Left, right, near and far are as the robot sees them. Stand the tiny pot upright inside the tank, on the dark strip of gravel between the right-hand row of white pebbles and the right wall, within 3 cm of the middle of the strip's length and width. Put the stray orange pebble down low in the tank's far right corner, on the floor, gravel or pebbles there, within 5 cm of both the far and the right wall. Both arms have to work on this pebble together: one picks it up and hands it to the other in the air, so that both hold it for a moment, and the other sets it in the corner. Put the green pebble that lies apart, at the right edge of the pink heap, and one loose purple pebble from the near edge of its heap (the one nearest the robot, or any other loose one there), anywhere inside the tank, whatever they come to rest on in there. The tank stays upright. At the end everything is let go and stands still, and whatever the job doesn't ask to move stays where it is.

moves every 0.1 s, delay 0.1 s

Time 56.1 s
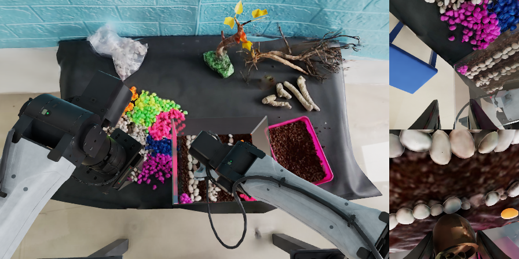C576 R532672271526594520500479598040 L470637262524596483558500581026

R500500500500500500512
hold
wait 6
R496486500 L501505500
R493471500 L502511499
R492457500 L502515499
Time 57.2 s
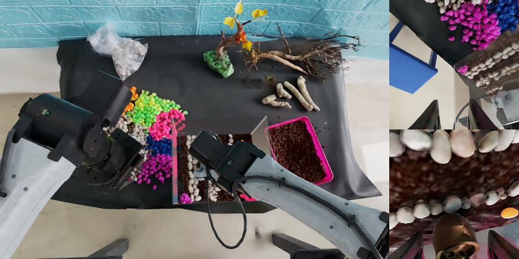C576 R532671271526594520500480598055 L470638261524596483558500581026

R492449498499500501500 L503515499
R496450494 L504512501
R502447491499500500500 L504513502
R505444489501501501500 L505515501
R507442489 L505516501
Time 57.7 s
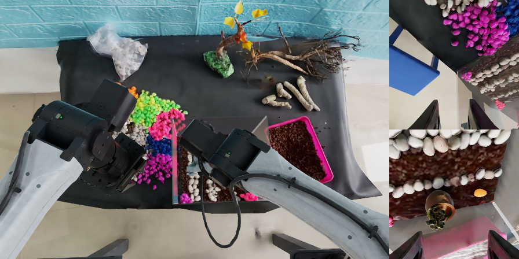C576 R528656272525595519499480598055 L470644260523596481559502581026

R512442490502501502500 L505516501
R517444491503501501500 L505516502
R522447491503500501500 L505516502
R530452493504500501500 L506517502
R537456496505500501500 L506517502
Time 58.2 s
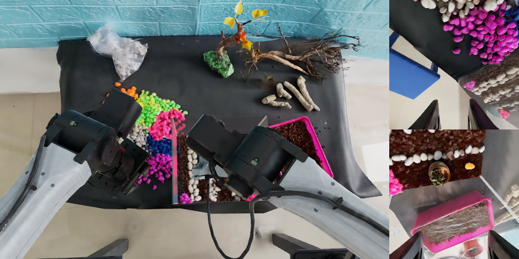C576 R531639269523595521500478598055 L471651259522596481559503581026

R543461499506500500500 L506517502
R547469500506500498500 L505518502
R550478499505499497500 L505518502
R551483500505499497500 L505519501
R551486501506499497500 L506520501
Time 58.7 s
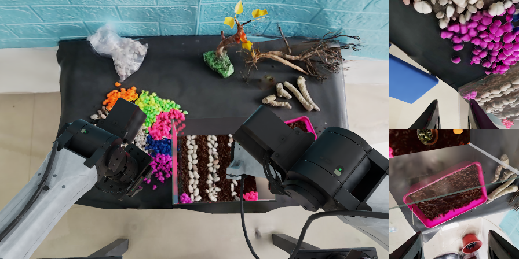C576 R546628270521594526503473596055 L472657258523596482559501581026

R549488502507498498500 L506521501
R544490504507497499500 L506520502
R531491505507497499500 L505515503
R524492506507497500500 L504512503
R520494506506497500500 L504511502
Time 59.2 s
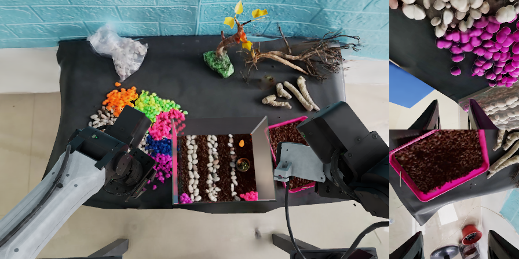C576 R564625269524593528503470595055 L473664258523596482559501581026

R521495505506498500500 L503511500
R519494504506498500500 L503511500
R515494504506498500500 L503509500
R512494504505498500500 L503508500
R511494504505498500500 L502507500
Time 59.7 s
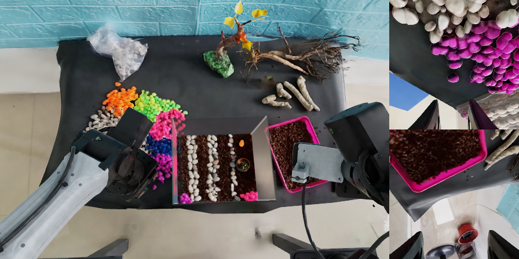C576 R571625270524592531502468595055 L473667258523596483559500581026

R510494503505499500500 L502507499
R510494502505499500500 L502508499
R510494502505499501500 L502508499
R507495503504499501500 L501506499
R504495502504499501500 L501505499
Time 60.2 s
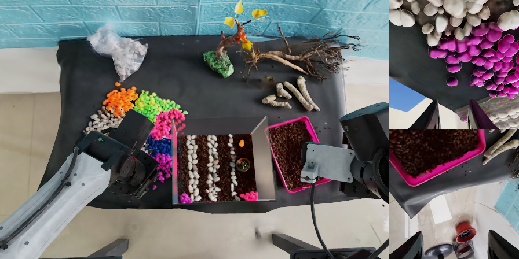C576 R575625270524592532501466594055 L474668258523596483559500581026

R500495502504499501500 L501504499
R500495502503500501500 L501503499
R500495502503500501500 L501503499
R500495501503500501500 L501503499
R500495501503500501500 L501503499
R500495501503500501500 L501503499
R500495501503500501500 L500503499
R500495501503500501500 L500502499
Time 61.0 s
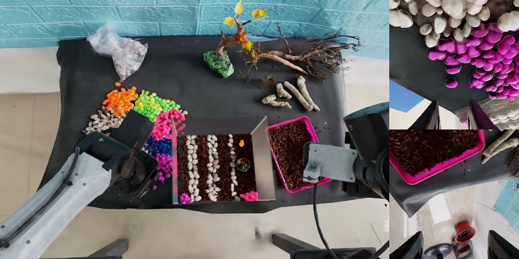C576 R575625270524591533501466594055 L474669258523596483558500581026

R500495501503500501500
R500496502503500501500
R500497502
R500498502
hold
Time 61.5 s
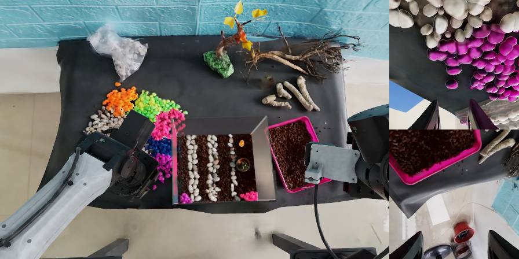C576 R575624270523591535501464593055 L474669258523596483558500581026

hold
L501503499
L502506498
L503508497
L502506498
L502505500
L503506500
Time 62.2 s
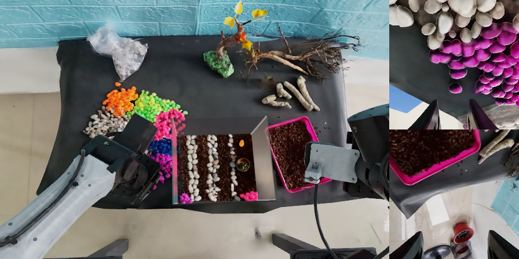C576 R575624271523591535501464593055 L474671257523596483558501581026

L503507499
L503506499
L503506500
L503506501
L502506501
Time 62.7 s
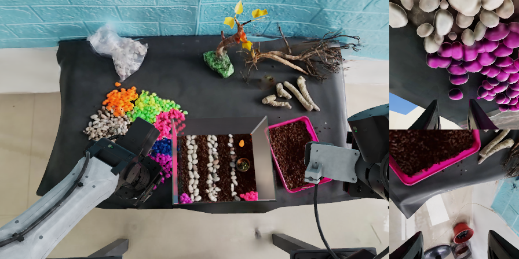C576 R575624271523591535501464593055 L475674256523596483558501581026

L502507500
L503507501
L503506500
L502503501
L501501502
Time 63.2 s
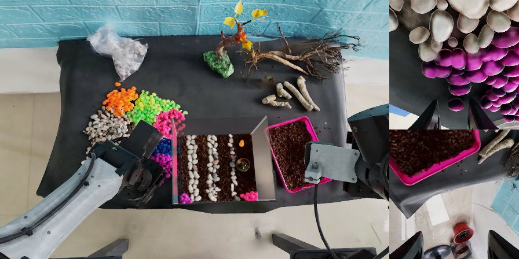C576 R575624271523591535501464593055 L476677255523596483558501581026

hold
hold
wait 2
L500500501499499500495
L500500501500499500495
L500499501500500500494
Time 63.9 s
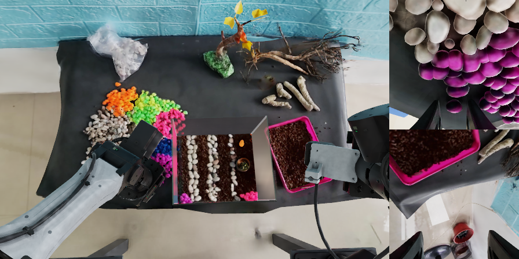C576 R575624271523591535501464593055 L476677256523596483558500581023

L500499500500500500494
L499499500500500500494
L499499500500500500494
L499499500500500501494
L499499500500500500495
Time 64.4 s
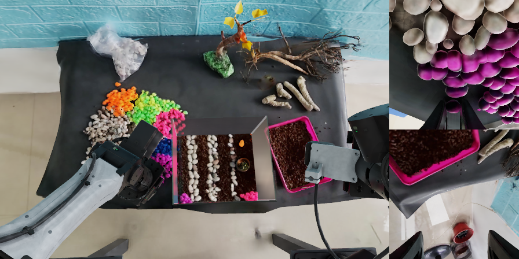C576 R575624271523591535501464593055 L476677256523596483558500581013

L500499500499500500495
L500499500499500500495
L500499500499500500495
L499499500500500500507
hold
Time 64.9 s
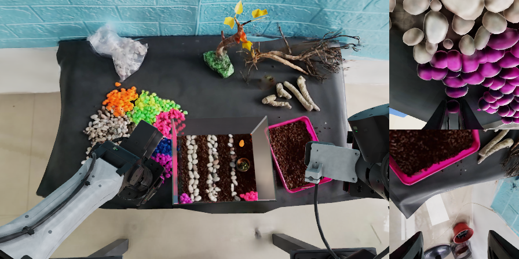C576 R575624271523591535501464593055 L476677256523596483558500581012

hold
hold
L497484502
L494468505500501501500
L494447507501507501500
L494430510503511499500
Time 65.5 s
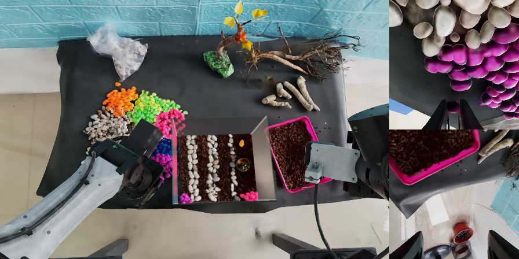C576 R575624271523591535501464593055 L476674256522596481558502581012

L494425505503518499500
L492429497501523501500
L493439491500527502500
L493447488500529502500
L495458488501530502500
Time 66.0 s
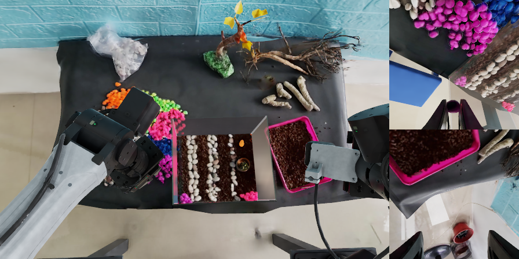C576 R575624271523591535501464593056 L477648262522596484573494568012

L498465488501531502500
L502474490502531501500
L504479493504530500500
L505484495506529500500
L506487498507529499500
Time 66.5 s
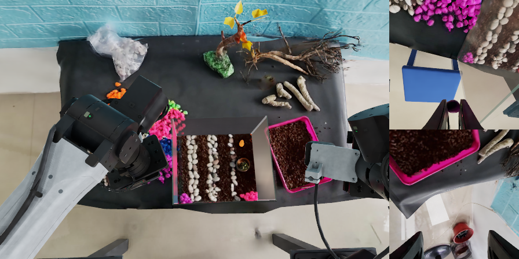C576 R575624271523591535501464593056 L479637260517597482592491539012

L508489500508529499500
L509491503508529498500
L510491504508530498500
L511492505509530498500
L512492505509530499500
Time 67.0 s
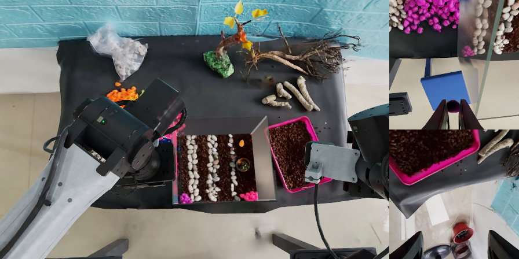C576 R575624271523591535501464593056 L483634260514598484599487506012

L513492505509530499500
L513493507509530499500
L513493508509530499500
L513494508508530499500
L514493508508530499500
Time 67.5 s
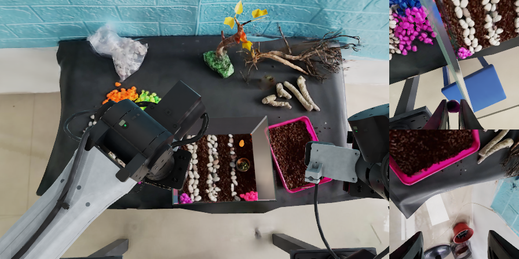C576 R575624271523591535501464593056 L488633261510599488595487471012

L514494508508530500500
L514495507508530500500
L514496508508530500500
L514497508507530500500
L515498510507530501500
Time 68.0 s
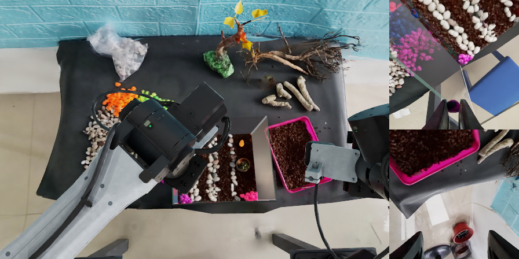C576 R575624271523591535501464593056 L494633263507599492580490441012

L516499510507531501500
L516501509506531501500
L516502509506531501500
L518507510505531502500
L521511512504531503500
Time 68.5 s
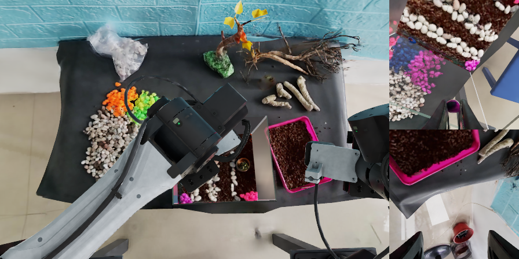C576 R575624271523591535501464593056 L499635266503600495555495417012

L521522511503527502500
L518531510502522502500
L515535509502518501500
L514539509502514499500
L513543508502511498500
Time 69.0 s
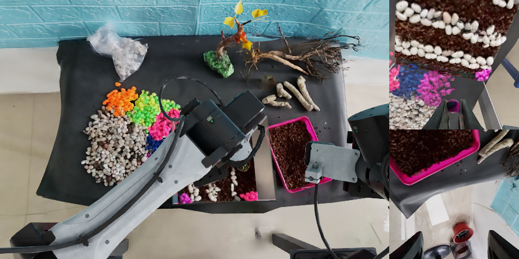C576 R575624271523591535501464593056 L504646268496600495531496405012

L513543508503508497500
L513539508504506496500
L513534509504505496500
L513528508504504496500
L512518508504504496500
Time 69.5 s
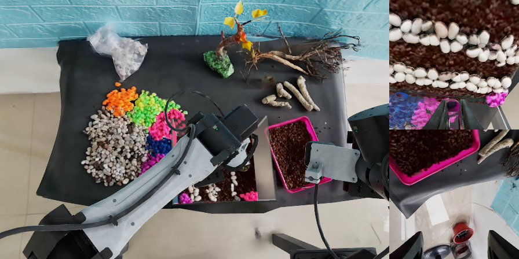C576 R575624271523591535501464593056 L505663268495600494526496403012

L510515506503503496500
L508513505503503497500
L507514504502503497500
L506513504502503498500
L506512504502503498500
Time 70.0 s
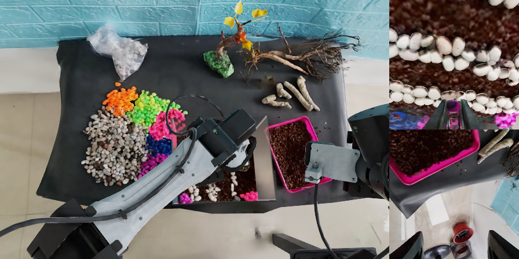C576 R575624271523591535501464593056 L506668269497600496525497403012

L506511503502503498500
L505511503501502499500
L505511502
L505509502
L504505502501502499500
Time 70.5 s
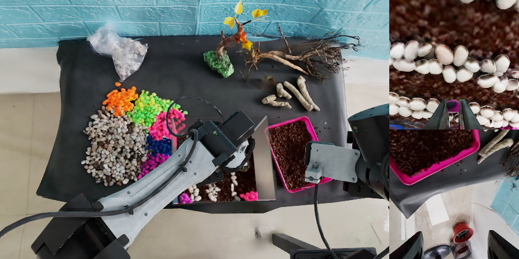C576 R575624271523591535501464593056 L507672269497600496525497403012

L504503502501502498500
L504502502501502499500
L504502501501502499500
L504501502501502499500
L504501502
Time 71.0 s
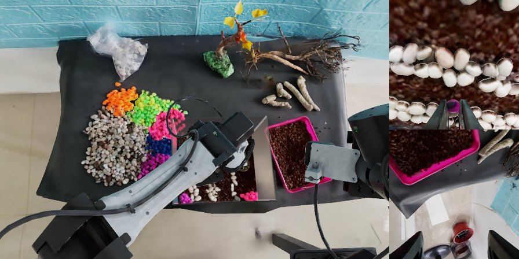C576 R575624271523591535501464593056 L507673269497600496524497403012

L504501502
L504501502501502499500
L504501502
L503501501
L503500501
L502500501
hold
L501500501501501499514
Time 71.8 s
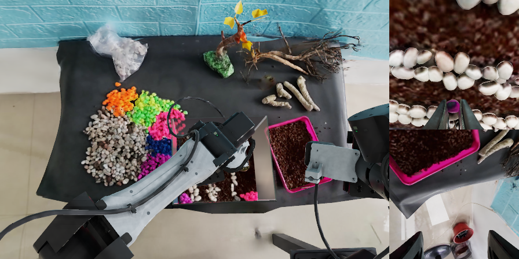C576 R575624271523591535501464593056 L507673269498600497523497403012

L501500501501501499514
L501500500500501500509
hold
hold
hold
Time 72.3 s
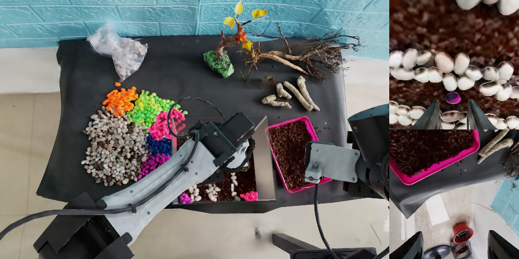C576 R575624271523591535501464593056 L507674269498600497523497403024

L501499501
L501498501
L501498501
L501498501
L501498501
L501498501
L501498501
L501498501
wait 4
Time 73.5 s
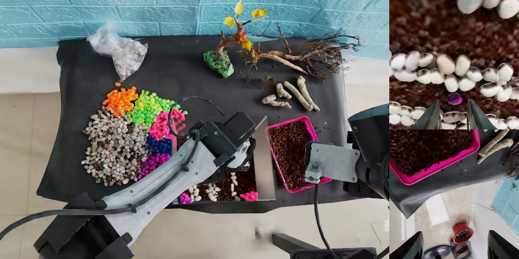C576 R575624271523591535501464593056 L508673270498600497522498403024

hold
L500485500
L500470501
L499452504501500499500
L497440506502499499500
L491432510502498498500
L488426514503498497500
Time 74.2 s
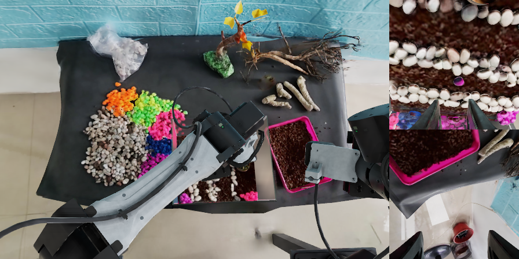C576 R575624271523591535501464593056 L510661272499600499522499402024

L480428522504497496500
L474432529504496495500
L470449531504495495500
L471465531503496495500
L474483527500497496500
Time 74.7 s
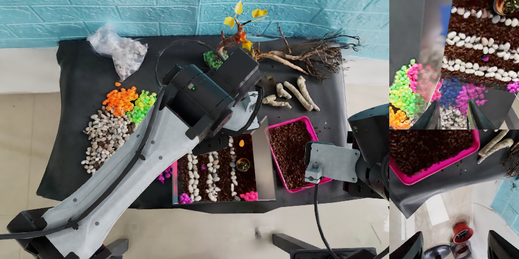C576 R575624271523591535501464593056 L506634285508599509527506404024

L478494530499497495500
L482503534498497493500
L484509533497498493500
L487518531495498494500
L490524528494498495500
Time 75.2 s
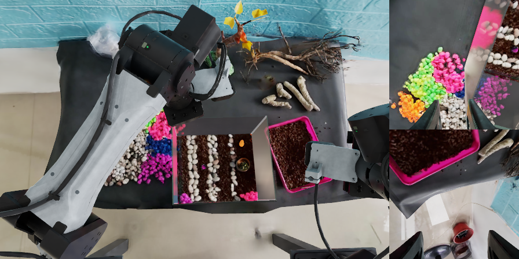C576 R575624271523591535501464593056 L496633298512599509533505406024

L492529526493498496500
L494535521492498497500
L496538517492498497500
L497540514492498498500
L501527511495499497500
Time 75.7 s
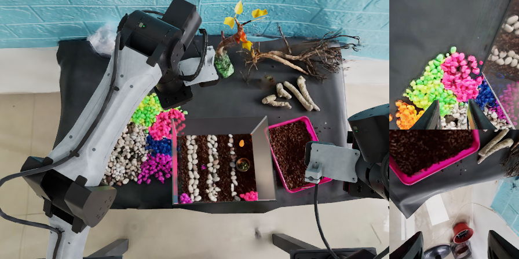C576 R575624271523591535501464593056 L491647307511599500536496407024

L504528509496498497500
L507527507497498497500
L508528506497498498500
L507529504496497499500
L507529501496497499500
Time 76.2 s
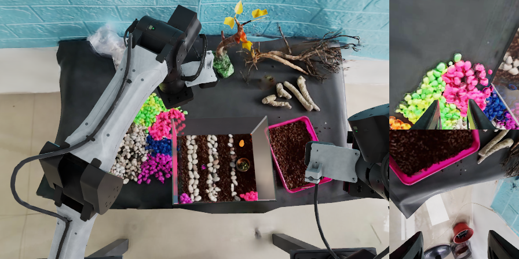C576 R575624271523591535501464593056 L492657309510599495537492407024

L507523499497496499500
L506518499498496499500
L507515499498496499500
L507515499498497499500
L507517498497497499500
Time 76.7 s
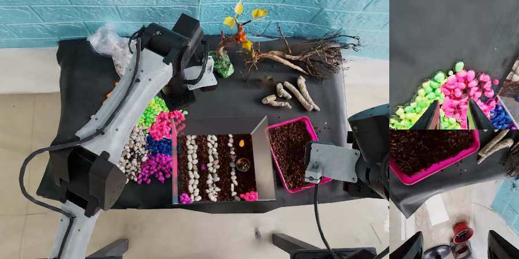C576 R575624271523591535501464593056 L492664309509599493539490408024

L505517497497497500500
L505517497497497500500
L504514497498497500500
L504511497498497499500
L502509498498497499500
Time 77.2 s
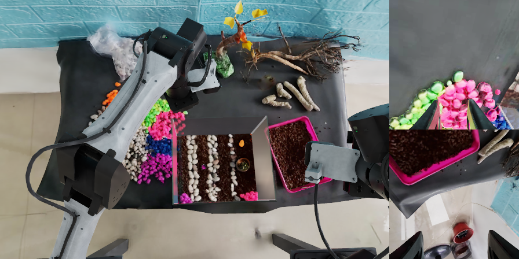C576 R575624271523591535501464593056 L494667309508599492539489409024

L502506499499497499500
L502506499
L502506499
L502505499
L502504499
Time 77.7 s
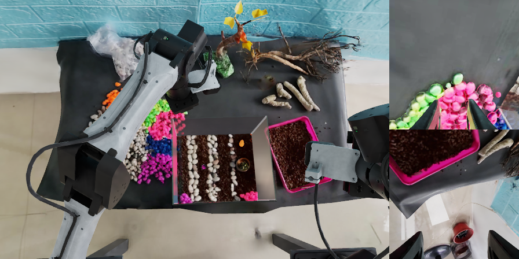C576 R575624271523591535501464593056 L494668309508599492540489409024

L502504499
L502504499
L502504499
L502504499
L502504499
L501504498
L501502498
L501501498
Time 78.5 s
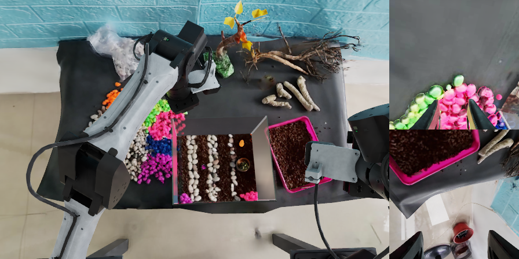C576 R575624271523591535501464593056 L494669309508599491541489410024

L502499499
L502499499
L502499499
L502499499
L502499499
L502498499
L502498499
L502498499
L502498499
L502498499
L502501499
L502504499
L502507498
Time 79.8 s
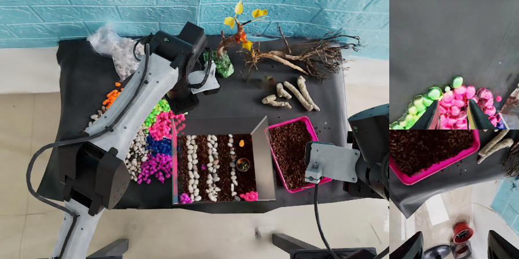C576 R575624271523591535501464593056 L494670309509599491542488410024

L502507498
L503506499
L504505501
L503506501
L502504501
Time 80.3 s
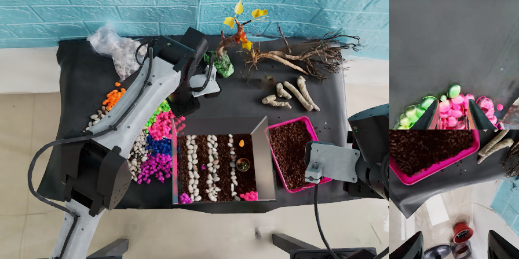C576 R575624271523591535501464593056 L495673308508599490541487410024

L502503502
L502504502
L502505500
L502506500
L502506501
